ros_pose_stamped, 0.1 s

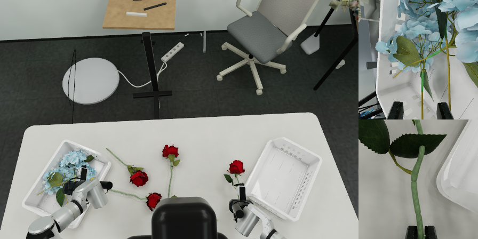R 253 -324 59, 41 -8 -91, -8 -100 6, 5. L 346 509 142, 24 71 -66, -5 -67 -74, 35. Camera 44 -10 1417, 46 -2 -89, -4 -100 0
right_pose: {position: {x: 0.2531, y: -0.3245, z: 0.0592}, orientation: {x: 0.976, y: -0.032, z: 0.211, w: 0.035}}
right_gripper: {position: 0.0054}
left_pose: {position: {x: 0.3461, y: 0.5089, z: 0.1423}, orientation: {x: -0.907, y: 0.074, z: -0.102, w: 0.402}}
left_gripper: {position: 0.0353}

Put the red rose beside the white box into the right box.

right_pose: {position: {x: 0.2533, y: -0.3258, z: 0.0734}, orientation: {x: 0.976, y: -0.033, z: 0.211, w: 0.037}}
right_gripper: {position: 0.0000}
left_pose: {position: {x: 0.3462, y: 0.5088, z: 0.1423}, orientation: {x: -0.907, y: 0.073, z: -0.101, w: 0.403}}
left_gripper: {position: 0.0357}
